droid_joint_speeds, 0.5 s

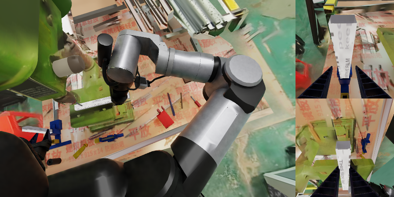R joints -54 -69 36 -124 -91 78 69, 313 -114 254, 3 34 -94, -99 11 0, 22. L joints 34 38 -10 -126 -26 18 33, 323 303 123, 90 -5 -42, -6 -100 1, 53. Camera 74 -247 843, 31 1 -95, -31 -94 -11

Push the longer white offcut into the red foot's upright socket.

[0.58, -0.55, -0.34, -0.36, 0.33, -0.65, -0.09, 1.00, 0.05, -0.01, 0.01, -0.03, -0.01, -0.02, 0.00, 0.48]
